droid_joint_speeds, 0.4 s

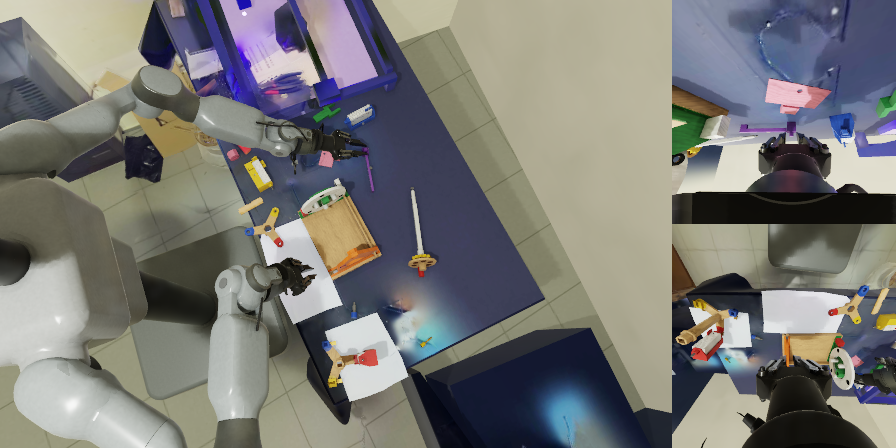R joints 29 38 -81 123 -46 10 -66, 467 -129 174, 49 5 -87, -11 99 -1, 18. L joints 4 -58 63 -51 102 4 7, 756 202 32, 83 -24 -51, 28 96 2, 28. Camera 461 -308 1344, 9 23 -97, 93 -36 0

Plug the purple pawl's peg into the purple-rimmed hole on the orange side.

[0.00, 0.00, 0.00, 0.00, 0.00, 0.00, 0.00, 0.80, 0.00, 0.00, 0.00, 0.00, 0.00, 0.00, 0.01, 1.00]
